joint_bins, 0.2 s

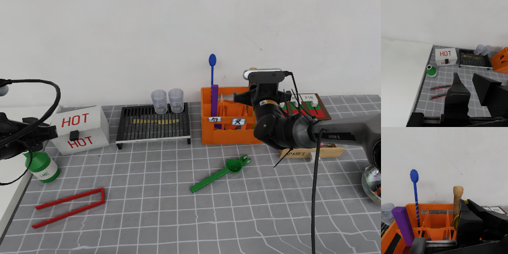R joints 29 118 -68 50 -46 -34, 531 -144 177, 98 -7 -20, -6 -100 3, 10. L joints 3 57 -48 6 39 -9, 285 333 279, 74 9 -66, 11 -99 0, 34. Camera 11 35 589, 66 2 -75, 0 -100 -3

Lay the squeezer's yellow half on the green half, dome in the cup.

129 118 126 132 127 120 0 125 128 129 128 124 124 104
